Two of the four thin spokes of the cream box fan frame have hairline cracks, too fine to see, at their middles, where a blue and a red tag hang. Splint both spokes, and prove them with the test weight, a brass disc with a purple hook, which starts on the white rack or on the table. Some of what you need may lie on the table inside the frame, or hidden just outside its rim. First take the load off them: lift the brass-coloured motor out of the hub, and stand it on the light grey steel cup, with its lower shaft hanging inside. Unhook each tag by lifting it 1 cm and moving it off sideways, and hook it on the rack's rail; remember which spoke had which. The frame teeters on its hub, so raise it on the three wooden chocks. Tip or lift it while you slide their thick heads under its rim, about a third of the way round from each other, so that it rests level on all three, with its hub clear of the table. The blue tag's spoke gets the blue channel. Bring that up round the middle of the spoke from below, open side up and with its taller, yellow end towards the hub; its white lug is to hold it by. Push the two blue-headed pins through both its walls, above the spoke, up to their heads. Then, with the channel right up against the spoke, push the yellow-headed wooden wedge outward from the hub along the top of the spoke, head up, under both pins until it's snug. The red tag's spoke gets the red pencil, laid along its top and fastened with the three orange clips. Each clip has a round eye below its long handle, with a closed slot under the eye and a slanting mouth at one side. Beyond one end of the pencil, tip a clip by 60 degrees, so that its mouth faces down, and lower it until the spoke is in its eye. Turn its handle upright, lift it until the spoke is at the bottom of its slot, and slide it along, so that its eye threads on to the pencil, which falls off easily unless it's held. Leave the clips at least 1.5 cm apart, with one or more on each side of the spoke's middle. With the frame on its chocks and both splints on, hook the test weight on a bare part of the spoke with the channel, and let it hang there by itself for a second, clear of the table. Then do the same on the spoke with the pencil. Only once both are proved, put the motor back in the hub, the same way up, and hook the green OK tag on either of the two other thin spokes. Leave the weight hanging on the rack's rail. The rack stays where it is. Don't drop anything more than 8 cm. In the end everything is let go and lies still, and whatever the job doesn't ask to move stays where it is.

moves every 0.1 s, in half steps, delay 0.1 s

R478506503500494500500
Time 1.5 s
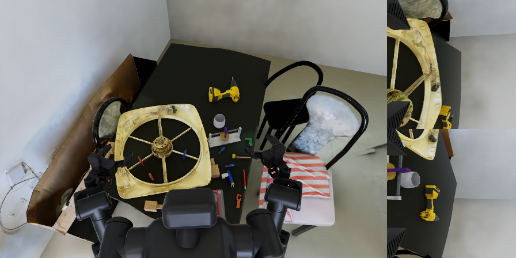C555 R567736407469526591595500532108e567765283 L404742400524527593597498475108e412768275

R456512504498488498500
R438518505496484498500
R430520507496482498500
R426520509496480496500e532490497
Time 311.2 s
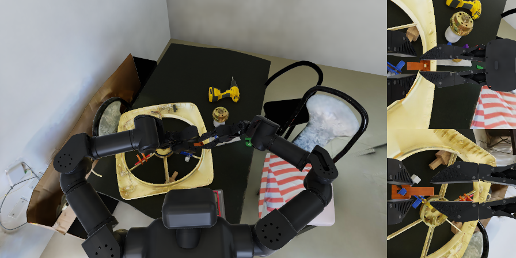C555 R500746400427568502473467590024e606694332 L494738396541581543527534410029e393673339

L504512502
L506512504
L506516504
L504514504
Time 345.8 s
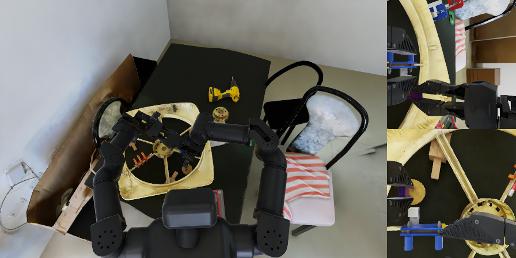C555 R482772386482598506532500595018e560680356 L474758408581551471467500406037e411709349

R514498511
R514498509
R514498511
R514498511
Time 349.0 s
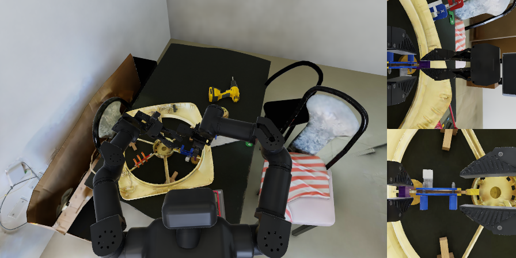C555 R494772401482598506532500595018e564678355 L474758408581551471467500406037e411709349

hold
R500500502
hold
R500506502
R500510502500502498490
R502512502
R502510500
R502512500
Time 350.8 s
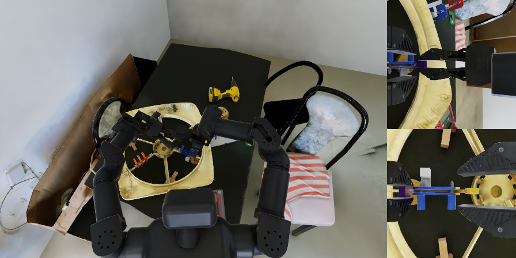C555 R493774401484598506533500594018e562679356 L474758408581551471467500406037e411709349

R502500500500500500511
R502500500500500500505
hold
hold
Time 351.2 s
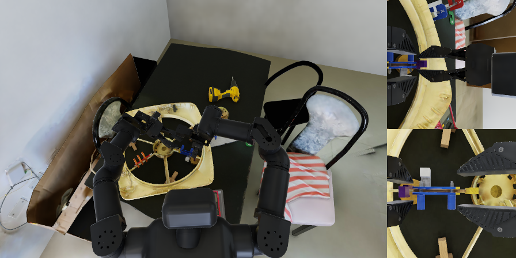C555 R493774401484598506533500594029e562679356 L474758408581551471467500406037e411709349

hold
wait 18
R502486498500500500530 L508506496
R504472498500500500530 L516512495
R518452503502502502523 L528522491
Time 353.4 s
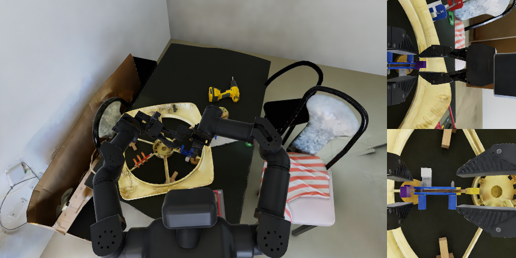C555 R494772401484599506533500594050e564677355 L475759408582550472467500406037e411709349

R528438507504504504509 L539530488
R524454507 L531522487
R533474515504506506500 L523516489
R553484522506510510500 L522516493
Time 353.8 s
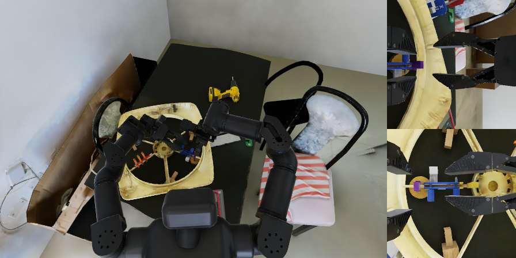C555 R498764402482598508535499594058e569674353 L481763406582550471467500406037e412710349

R569482531509514512500 L527520489
R541488518506508508500 L518514493
R539488518506508508500 L514510493
R551484524507510512500 L518512495
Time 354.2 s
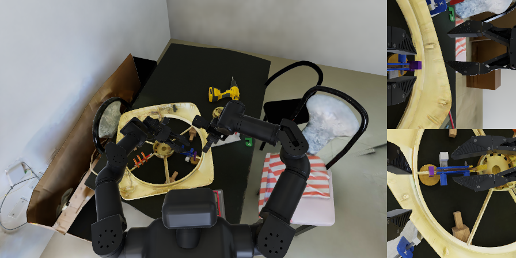C555 R509762407475596514542498591058e583675348 L485766405582550472467500406037e413711349

R569484531509514512500 L520514491498500500500
R541490518506508508500 L514510495
R541490518506508508500 L512508495
R553486524508510510500 L516510495
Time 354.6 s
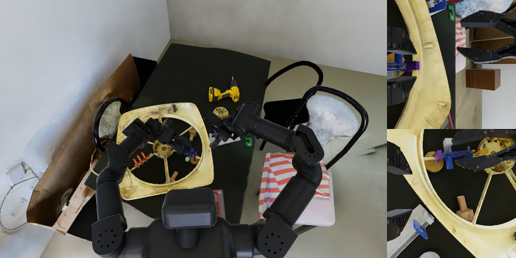C555 R520759412469593521548496588058e593677342 L488767404582550472468499405037e413712349

R571484529507514512500 L518512491
R541490516504508508500 L512510493
R541490518506510508500 L512508495
R551486524507512512500 L516510493
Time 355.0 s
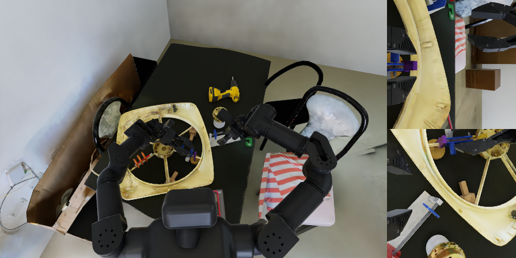C555 R530757416464589528555496584058e601679335 L490769403582550471468499405037e414712349

R571484529509514512500 L520512491
R543492518506508508500 L514510493
R541494516504508508500 L512510495
R553490524508512510500 L514510495
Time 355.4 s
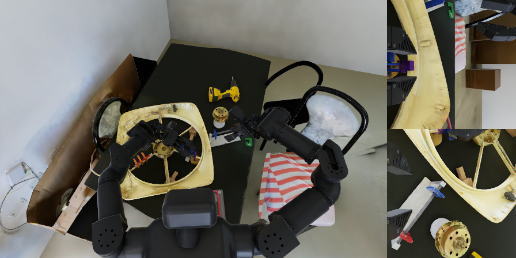C555 R540754421460585534560496580058e608682329 L493771402582550471468499405037e415713349

R573488531509516512500 L518512493e498510496
R547494518504510508500 L514508493e496510496
R547492518504510508500 L508498498
R555488524508510510500
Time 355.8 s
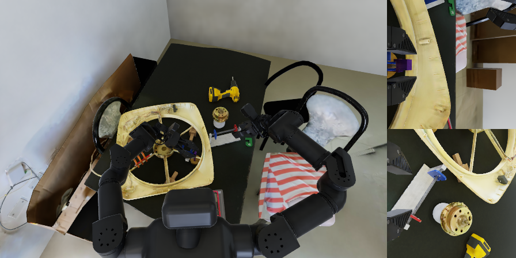C555 R550751426456580542566497575058e612684323 L496772401582550471467499406037e415715349

R569488529508514510500
R545494518504510508500
R535494514504506506500
R535494516504506506500
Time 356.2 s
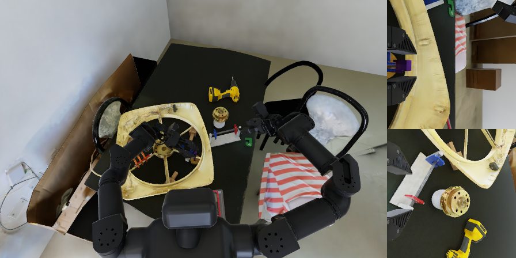C555 R559749430455576547571498570058e614686319 L496772401582550471467499406037e415715349

R537496516504508506500
R530498511502506504500
R524498507502504502500
R520496509502504502500
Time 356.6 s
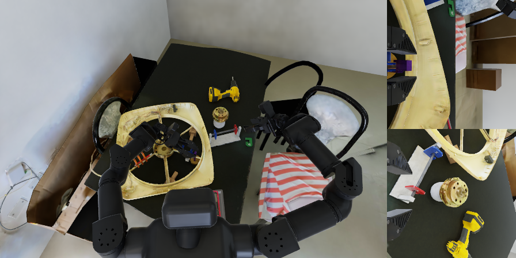C555 R565748432454573551574499568058e616687317 L496773401582550471467499406037e415715349

R518498507
R516498507502504502500
R516498507
R518498507502504504500
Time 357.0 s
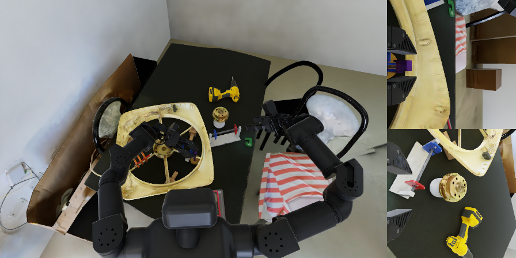C555 R569748434454571553575499566058e616687317 L496773401582550471467499406037e415715349

R510498504
R506502502
hold
hold
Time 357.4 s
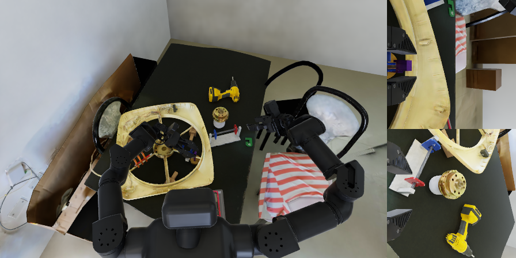C555 R570747434454570554576500565058e616687316 L496773401582550471467499406037e415715349

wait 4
L502500500500500500462
L502500500500500500462
L500500500500500500473
L500500500500500500483
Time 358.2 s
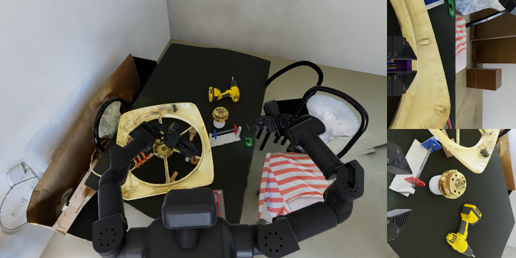C555 R570747434454570554576500565058e616687316 L496773401582550471467499406018e415714349

L502500500500500500483
L502500500500500500483
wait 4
L500486500
L500472500
L500474502
L502484504
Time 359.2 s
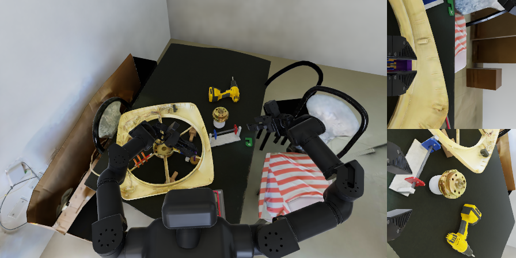C555 R570747434454570554576500565058e616687316 L496771401581551471467498406018e414713349

L502494500
L502494500
L500494502
L500494502
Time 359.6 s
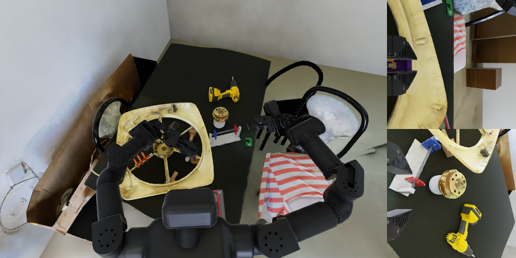C555 R570747434454570554576500565058e616687316 L496770401581550471467498406018e413712349

L500494502
L500494502
L500494504
L500494504
L500494502
L502494500
L502494500
L500496502
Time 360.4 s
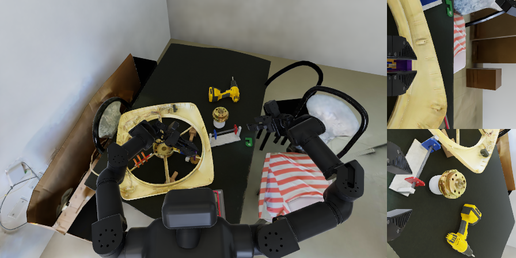C555 R570747434454570554576500565058e616687316 L496770401581550471467498406018e413712349

L500496502
L500496502
L502496500
L502496500
L500496500
L500496502
L500496502
L500496502
L502496502
L502496502
L502496500
L502496500
L502496500
L502496500
L500496498
L498496494
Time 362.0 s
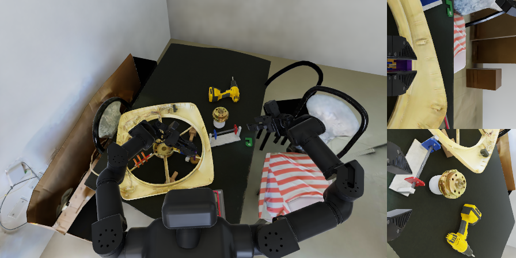C555 R570747434454570554576500565058e616687316 L496770400581550471467498406018e412712349

L496496492
L495496488
L497496488
L497496488
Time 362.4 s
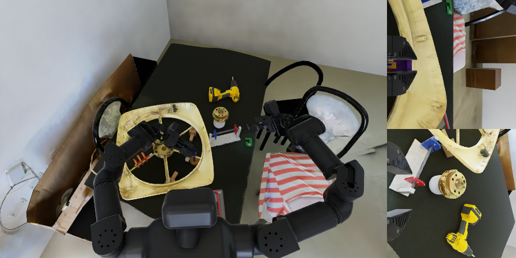C555 R570747434454570554576500565058e616687316 L495770399581550471467498406018e410711348

L497496488
L496496490
L496496490
L495496488
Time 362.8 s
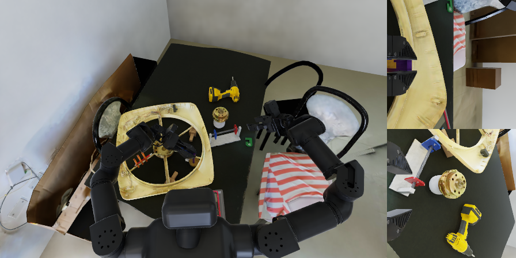C555 R570747434454570554576500565058e616687316 L494770396581550471467498406018e407710348

L494496490
L494496490
L492496490
L492498492
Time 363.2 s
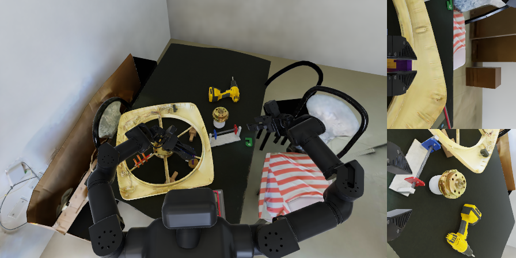C555 R570747434454570554576500565058e616687316 L493769394581550471467498406018e403709347

L492498492
L492496492
L490496494
L492496494
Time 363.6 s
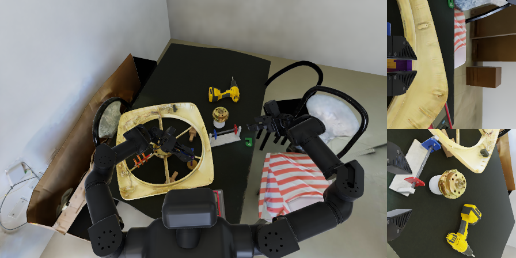C555 R570747434454570554576500565058e616687316 L491770392581550471467498406018e401708346

L490496492
L492494492
L492494492
L490496492
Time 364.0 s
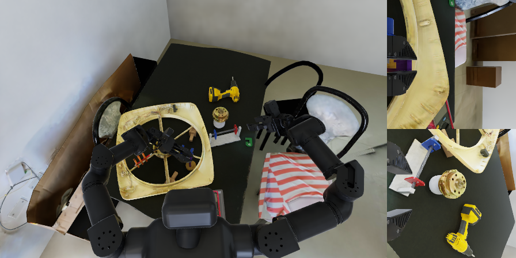C555 R570747434454570554576500565058e616687316 L489769390581550471467498406018e398707345

L490498494
L492496494
L492494492
L492496492
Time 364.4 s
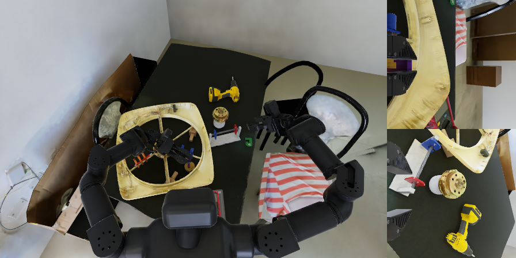C555 R570747434454570554576500565058e616687316 L487769389581550471467498406018e396707343

L490496492e482504489
L490496492
L494492494
L494494492
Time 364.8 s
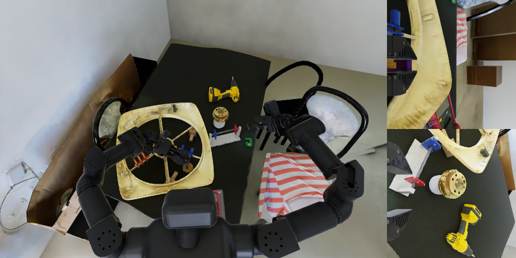C555 R570747434454570554576500565058e616687316 L485770387581550471467498406018e393707342

L492496490
L492496494
L492496492
L490496492
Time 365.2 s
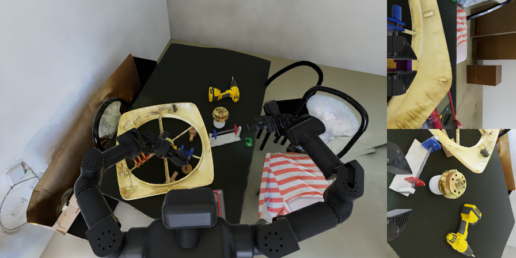C555 R570747434454570554576500565058e616687316 L484769385581550471467498406018e391707341

L490496494
L496496498
L500496500
L502496500
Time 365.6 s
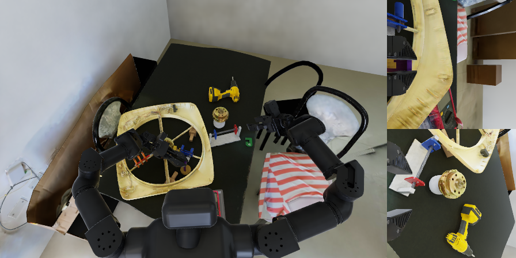C555 R570747434454570554576500565058e616687316 L482769384581550471467498406018e390706340

L502496500
L502496500
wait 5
L500486500
L500474500
L498454500
L500440500
L500432502
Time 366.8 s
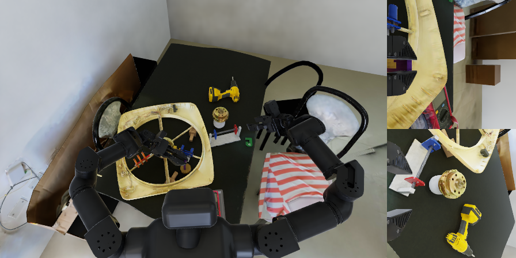C555 R570747434454570554576500565059e616687316 L482761384581550471468498405018e387702338

L500434500
L472452497502486500490
L444470496502474500490e425490433
L454488494500482500490e448502450
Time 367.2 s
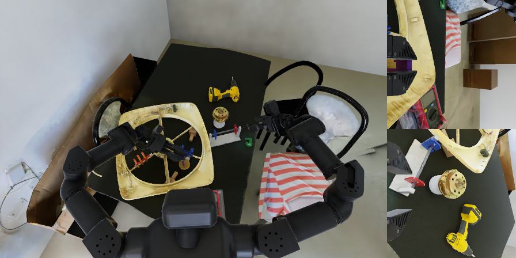C555 R570747434454570554576500565059e616687316 L476752385584551480477499403018e380697332

L460494490500482498490
L446498490500472500490
L448502494498476502490
L454500490500478500490
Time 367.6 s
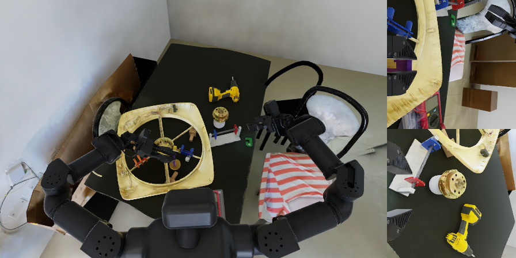C555 R570747434454570554576500565059e616687316 L467751383586551493493499400018e369696319

L444498490502470500490
L450502494500476500490
L456498490500478500490
L442500491500470500490
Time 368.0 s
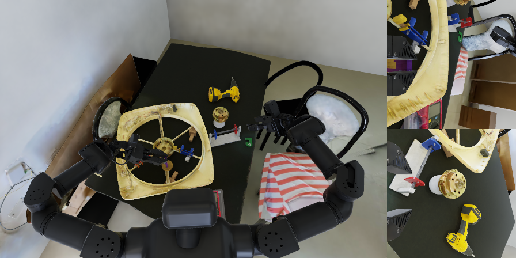C555 R570747434454570554576500565059e616687316 L458751382586551510511500401018e362697305

L450502494500476500490
L456500490500478500490
L442498489500470500490
L450500494500476500490
